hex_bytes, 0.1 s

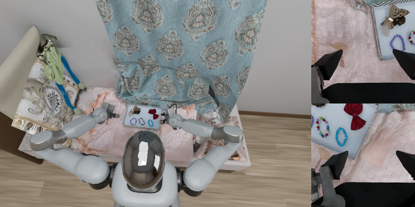R 115 1240 629, -14 88 45, 96 1 29, 91. L -312 1223 672, 13 86 50, 97 0 -25, 94. Camera 1390, 2 84 54, 100 -3 0

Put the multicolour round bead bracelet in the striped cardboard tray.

7F78247E37FA80180A009800800800800800800097
